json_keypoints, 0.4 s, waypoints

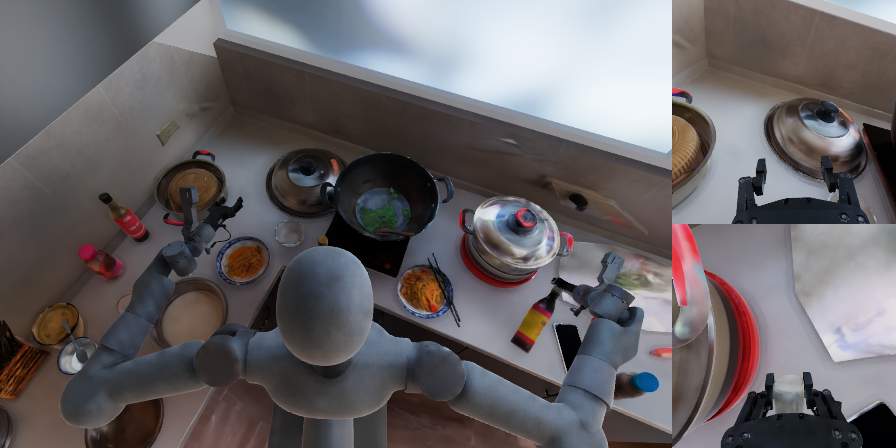R 317 -700 106, 52 -14 -84, -52 -84 -18, 30. L 470 350 229, 94 -23 -27, -15 -95 29, 59. Camera -130 -17 1145, 51 3 -86, 7 -100 1
{"right": {"points": [254.2, -683.8, 206.7, 329.7, -679.3, 110.3, 304.0, -721.2, 101.1]}, "left": {"points": [357.8, 377.6, 261.8, 464.2, 313.0, 240.5, 475.7, 387.8, 217.7]}}

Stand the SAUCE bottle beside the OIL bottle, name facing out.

{"right": {"points": [203.8, -640.3, 289.7, 288.6, -651.6, 204.9, 281.4, -670.0, 202.5]}, "left": {"points": [324.7, 300.1, 302.8, 394.7, 198.5, 275.1, 437.8, 263.5, 259.6]}}
